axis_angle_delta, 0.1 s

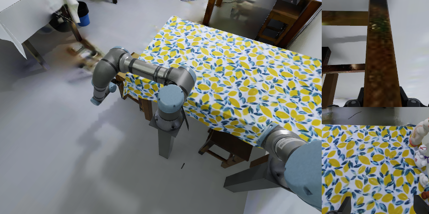R 370 -226 1163, 50 -1 -87, 2 -100 3, 87. L 343 971 303, 70 -7 -71, 12 99 3, 48. Camera -374 164 1557, 44 22 -87, 45 -89 0

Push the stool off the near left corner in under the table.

right gripper: 8.8
left position: 1.5 -0.7 -0.2; rotation: -0.05 0.00 -1.00 1.4; gripper: 0.8
